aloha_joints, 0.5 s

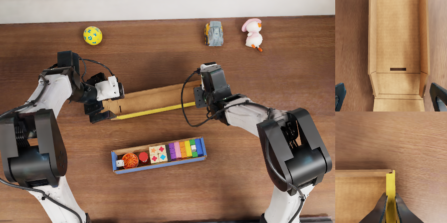R joints 20 114 61 2 8 7, 450 -110 26, 62 9 -78, 16 -99 1, 9. L joints 4 118 80 -45 29 85, 406 199 48, 14 -49 -86, -98 -16 -7, 98. Camera 33 30 896, 37 -1 -93, -3 -100 0
[0.070, 2.066, 1.397, -0.784, 0.513, 1.482, 0.98, 0.355, 1.990, 1.056, 0.031, 0.135, 0.129, 0.09]

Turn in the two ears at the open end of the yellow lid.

[0.069, 2.103, 1.375, -0.785, 0.515, 1.478, 0.99, 0.355, 1.990, 1.056, 0.031, 0.135, 0.128, 0.00]
